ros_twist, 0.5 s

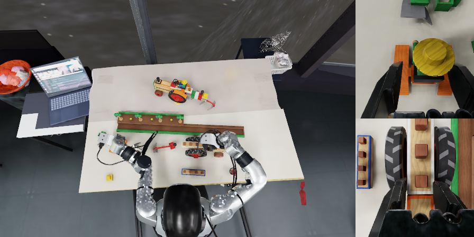R 289 -121 120, 4 53 -85, 100 -8 0, 31. L 326 371 48, 15 47 -87, 95 -32 -1, 52. Camera 77 4 1031, 37 1 -93, -3 -100 -2

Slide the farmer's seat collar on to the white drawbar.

right_twist: {linear: {x: 0.000, y: 0.000, z: 0.000}, angular: {x: 0.00, y: 0.00, z: 0.00}}
right_gripper: {position: 0.017}
left_twist: {linear: {x: 0.001, y: 0.002, z: -0.006}, angular: {x: 0.01, y: 0.02, z: 0.01}}
left_gripper: {position: 0.016}
